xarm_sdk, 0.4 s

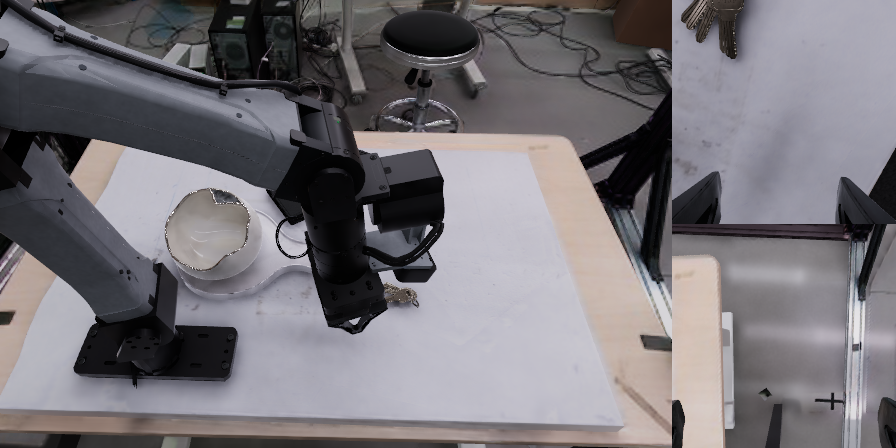R 273 -446 318, 47 0 -88, -2 -100 -1, 98. L 39 152 87, -3 -12 -99, -96 -28 6, 60. Camera -223 165 563, 63 1 -77, 3 -100 1
right.set_servo_cartesian([272.8, -446.2, 317.9, -179.5, -28.3, -1.5])
right.set_gripper_position(850)
left.set_servo_cartesian([38.9, 152.1, 86.6, 176.7, -6.1, -73.5])
left.set_gripper_position(519)

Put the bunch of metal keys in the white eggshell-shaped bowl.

right.set_servo_cartesian([272.8, -446.0, 318.1, -179.5, -28.3, -1.5])
left.set_servo_cartesian([87.3, 67.7, 70.7, 180.4, -5.0, -92.9])
left.set_gripper_position(526)
